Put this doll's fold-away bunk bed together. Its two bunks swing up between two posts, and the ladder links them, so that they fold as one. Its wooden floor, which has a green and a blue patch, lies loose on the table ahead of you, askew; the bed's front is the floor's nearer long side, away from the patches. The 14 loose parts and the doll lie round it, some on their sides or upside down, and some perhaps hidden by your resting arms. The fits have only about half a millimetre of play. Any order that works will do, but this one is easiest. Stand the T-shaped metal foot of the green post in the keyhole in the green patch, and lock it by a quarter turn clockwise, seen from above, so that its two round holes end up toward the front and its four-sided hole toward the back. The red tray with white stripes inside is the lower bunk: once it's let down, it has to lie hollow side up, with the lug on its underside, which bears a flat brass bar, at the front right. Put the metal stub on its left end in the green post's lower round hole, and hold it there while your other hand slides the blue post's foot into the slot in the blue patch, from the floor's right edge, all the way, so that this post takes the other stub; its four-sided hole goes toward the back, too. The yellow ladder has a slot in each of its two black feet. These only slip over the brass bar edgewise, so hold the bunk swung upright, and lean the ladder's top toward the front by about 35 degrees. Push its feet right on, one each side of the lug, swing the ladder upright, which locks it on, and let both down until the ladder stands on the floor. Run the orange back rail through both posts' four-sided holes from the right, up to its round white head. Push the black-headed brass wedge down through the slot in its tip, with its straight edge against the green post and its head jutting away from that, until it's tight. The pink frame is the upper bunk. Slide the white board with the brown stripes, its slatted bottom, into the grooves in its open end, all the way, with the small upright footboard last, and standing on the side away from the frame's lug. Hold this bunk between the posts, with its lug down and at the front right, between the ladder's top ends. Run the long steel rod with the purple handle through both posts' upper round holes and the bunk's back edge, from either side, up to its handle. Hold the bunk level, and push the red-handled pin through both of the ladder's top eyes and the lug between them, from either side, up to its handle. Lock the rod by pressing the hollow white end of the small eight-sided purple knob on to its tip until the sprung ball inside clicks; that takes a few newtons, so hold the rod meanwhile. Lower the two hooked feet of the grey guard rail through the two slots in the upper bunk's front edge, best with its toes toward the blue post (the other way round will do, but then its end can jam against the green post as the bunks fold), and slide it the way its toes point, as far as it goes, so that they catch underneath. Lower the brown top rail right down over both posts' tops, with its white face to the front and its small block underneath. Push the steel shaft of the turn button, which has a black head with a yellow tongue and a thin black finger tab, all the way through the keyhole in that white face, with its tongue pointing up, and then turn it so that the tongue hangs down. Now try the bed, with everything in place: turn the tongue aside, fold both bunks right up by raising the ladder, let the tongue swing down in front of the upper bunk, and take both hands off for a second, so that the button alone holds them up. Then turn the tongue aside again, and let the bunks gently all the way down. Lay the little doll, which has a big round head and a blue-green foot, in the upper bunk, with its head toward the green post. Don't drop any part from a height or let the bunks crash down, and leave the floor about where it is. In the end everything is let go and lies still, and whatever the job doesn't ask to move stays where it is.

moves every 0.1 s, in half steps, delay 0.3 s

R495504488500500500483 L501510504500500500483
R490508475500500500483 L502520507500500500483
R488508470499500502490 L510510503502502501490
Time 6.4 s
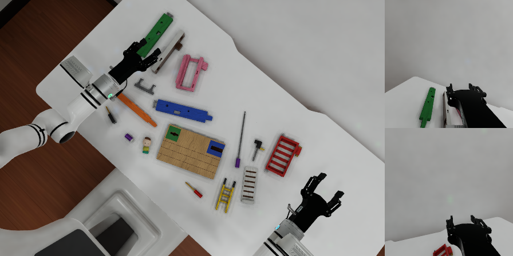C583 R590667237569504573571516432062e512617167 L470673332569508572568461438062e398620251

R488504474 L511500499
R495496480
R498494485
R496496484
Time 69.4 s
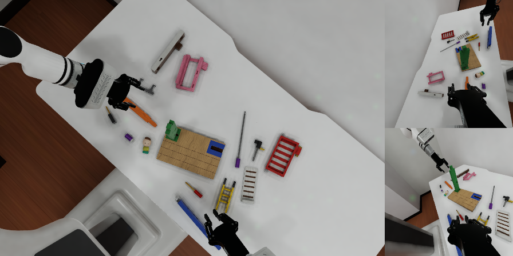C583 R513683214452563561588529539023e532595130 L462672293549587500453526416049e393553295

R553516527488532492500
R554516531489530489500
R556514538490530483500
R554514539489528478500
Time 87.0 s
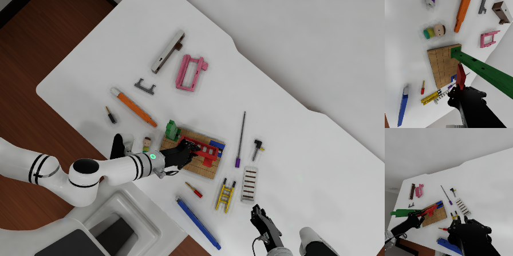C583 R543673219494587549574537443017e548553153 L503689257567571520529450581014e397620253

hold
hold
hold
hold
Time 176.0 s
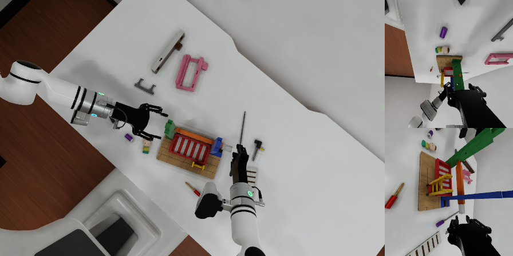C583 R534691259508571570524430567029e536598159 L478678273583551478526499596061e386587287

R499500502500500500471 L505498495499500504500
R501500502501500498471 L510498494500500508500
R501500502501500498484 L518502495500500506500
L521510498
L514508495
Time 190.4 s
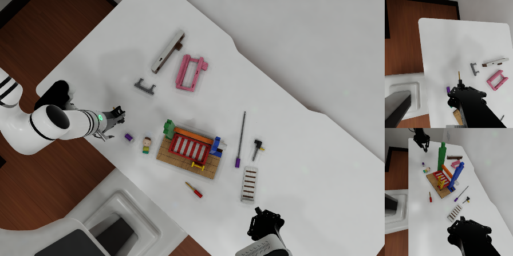C583 R543673219495587550579473556000e548554151 L445689280513597518571478567011e408573293

L522480502482490468490
L520482503479490469490
L519482505481492472490
L520482503479492471490
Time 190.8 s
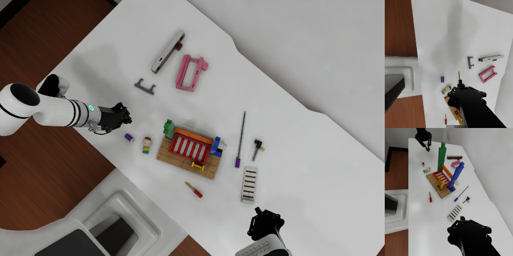C583 R543673219495587550579473556000e548554151 L452685279536593507560471575011e391570293

L522482502479492471490
L522482502479494471490
L525482499477494471490
L527482499474494472490
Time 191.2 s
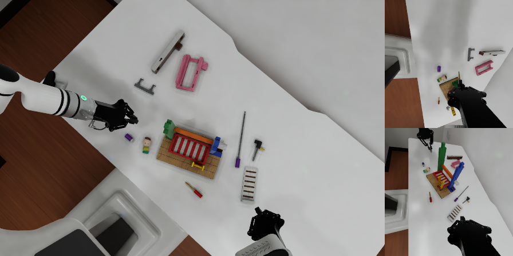C583 R543673219495587550579473556000e548554151 L458681279555583496549472582011e379570290

L530480496474494472490
L532480496474496474490
L533478494471496476490
L536476495471496476490
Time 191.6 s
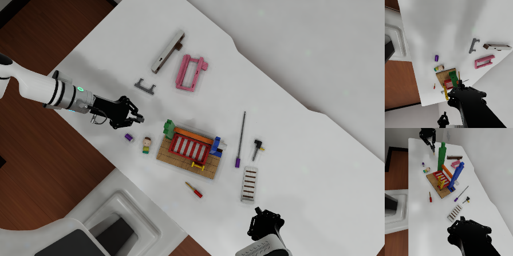C583 R543673219495587550579473556000e548554151 L463677279571568485541477588011e375574288

L541476493469496477490
L542484491476498483490
L540488490483498487490e523540490
L534492490486498492490e519532491
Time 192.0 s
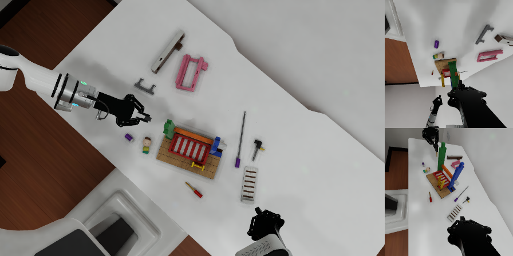C583 R543673219495587550579473556000e548554151 L470673278583550475534490594011e379582287

L523496492488500492490
L519500493495500496490
L519502493
L518502496
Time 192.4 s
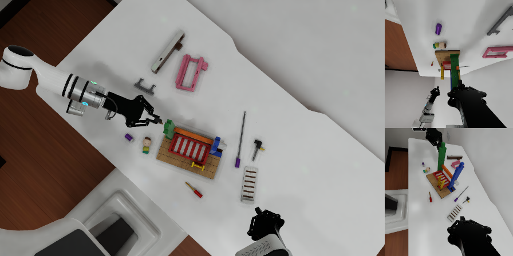C583 R543673219495587550579473556000e548554151 L476671276587540471532500595011e383589285

L517502498
L517502498
L515502500
L510500503
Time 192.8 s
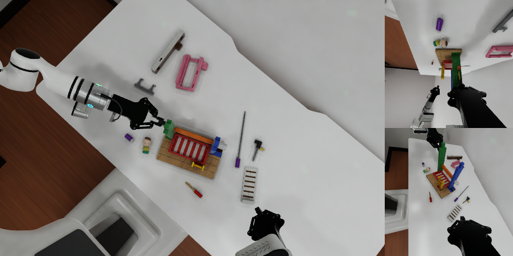C583 R543673219495587550579473556000e548554151 L479672275587539470532502595011e386591285

L505498504
L503498503
L503498503
hold
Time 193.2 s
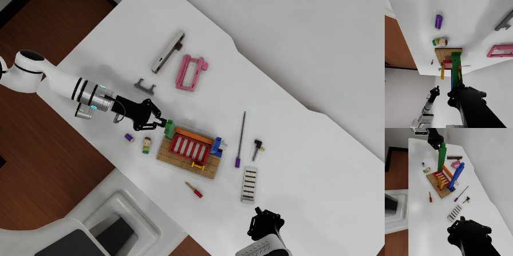C583 R543673219495587550579473556000e548554151 L481672274587539470532501595011e387592284

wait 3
L500502500
L500504500
L500506500
L501506498500502500490
L499506498
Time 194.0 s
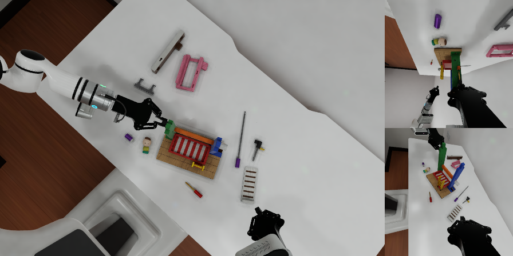C583 R543673219495587550579473556000e548554151 L481672275587539470532501595011e387592284

L499506496
L497506495
L497502495
L497502497
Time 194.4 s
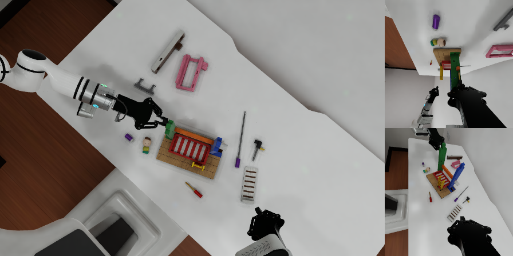C583 R543673219495587550579473556000e548554151 L482673275587539470532501595011e388593284

L497502497
L497502497
hold
hold
hold
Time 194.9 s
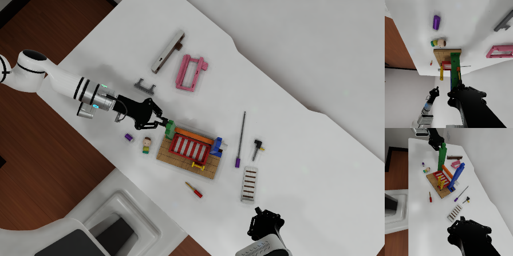C583 R543673219495587550579473556000e548554151 L481673275587539470532501595011e388594284

hold
L499502498500502500490
hold
hold
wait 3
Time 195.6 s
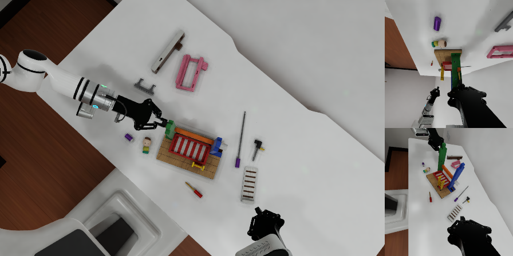C583 R543673219495587550579473556000e548554151 L481674275587539469533501594011e388594284

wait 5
L500502500
L500504500
L500504500
L500504500
L500504500
L500504500
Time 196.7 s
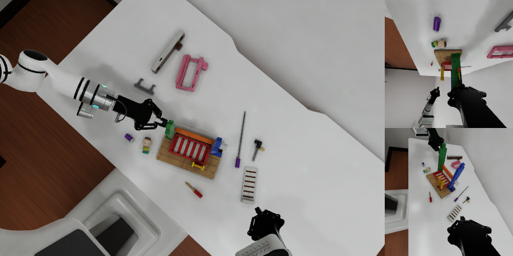C583 R543673219495587550579473556000e548554151 L481674275587539469533501594011e389594284

L500504500
L500506500
L501506498
L501508498
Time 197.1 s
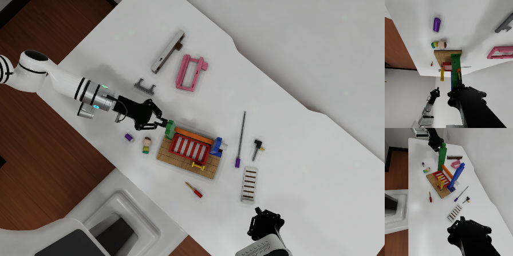C583 R543673219495587550579473556000e548554151 L481675275587539469533501594011e389595283

L500506500
L500504500
hold
hold
